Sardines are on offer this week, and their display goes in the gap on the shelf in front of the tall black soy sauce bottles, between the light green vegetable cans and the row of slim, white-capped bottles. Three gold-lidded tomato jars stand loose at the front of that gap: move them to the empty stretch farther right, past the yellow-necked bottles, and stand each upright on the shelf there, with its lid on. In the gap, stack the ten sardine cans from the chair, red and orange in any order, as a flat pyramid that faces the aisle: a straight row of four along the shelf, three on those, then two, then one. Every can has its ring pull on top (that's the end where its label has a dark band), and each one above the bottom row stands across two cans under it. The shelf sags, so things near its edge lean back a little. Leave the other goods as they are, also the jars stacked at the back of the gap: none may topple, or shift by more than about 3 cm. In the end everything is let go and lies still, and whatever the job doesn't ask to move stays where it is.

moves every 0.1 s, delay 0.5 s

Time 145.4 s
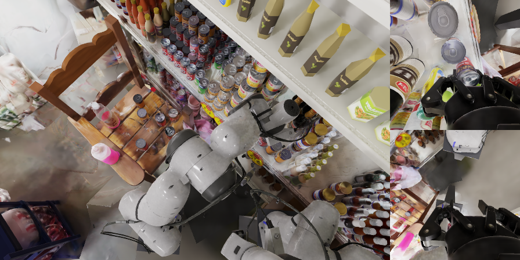C573 R538724208492600499513500401072e655677171 L583787337489599507408493462056e507661271

L507507502
L506505503
L506504503
L506504502
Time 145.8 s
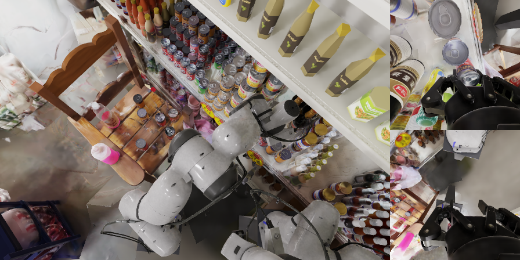C573 R538724208492600499513500401072e655677171 L584789337489599507408492461056e508663272

L505504502
L503503501
L502501501
hold
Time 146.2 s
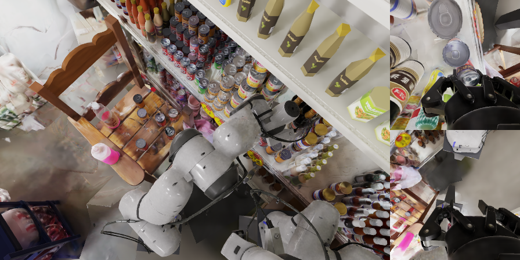C573 R538724208492600499513500401072e655677171 L584791337488599507408492462056e509664273

hold
hold
hold
hold
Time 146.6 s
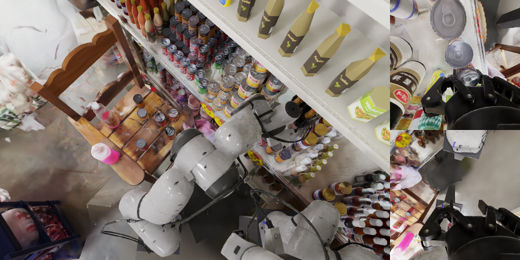C573 R538724208492600499513500401072e655677171 L586792337489599508408493462056e509665273

L499500499500500500516
L499500499500500500516
L499500499500500500516
L498500499499500500509
L498500499
L498500499
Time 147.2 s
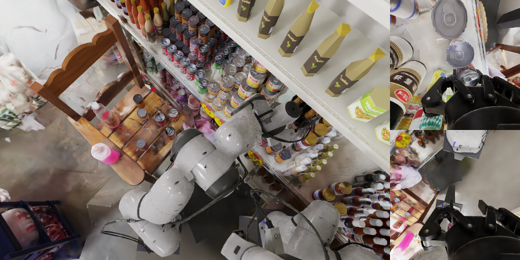C573 R538724208492600499513500401072e655677171 L586792338489599508408493462056e509665273

L498500499
L498500499
L498500499
L498500499
